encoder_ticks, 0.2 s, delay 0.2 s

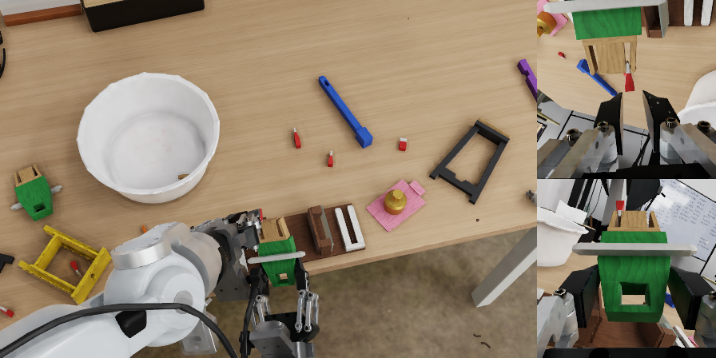R joints -46 76 -40 100 3 -21 78, 496 -17 99, 97 -18 14, -22 -90 38, 52. L joints -61 -51 100 -112 26 -4 26, 548 13 161, 54 -45 -71, 24 89 -38, 19. Camera 181 80 1010, 44 -11 -89, -24 -97 0
1521,2911,1588,3185,2086,1808,2933,52,1354,1467,3191,778,2347,2002,2339,19

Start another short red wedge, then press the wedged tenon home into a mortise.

1521,2911,1588,3185,2086,1808,2933,11,1324,1489,3188,766,2337,1979,2347,19
